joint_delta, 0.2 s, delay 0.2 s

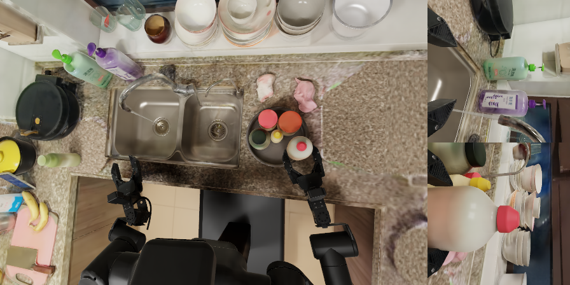R joints 52 -34 -12 -129 -28 -5 6, 366 -271 137, 92 34 -22, 35 -94 2, 78. L joints 67 27 11 -140 27 -10 43, 267 423 164, 84 49 -21, 50 -87 -4, 75. Camera 319 -170 1019, 5 24 -97, 7 -97 -23

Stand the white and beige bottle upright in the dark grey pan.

R470519532520511478491459 L498483518506511498492499
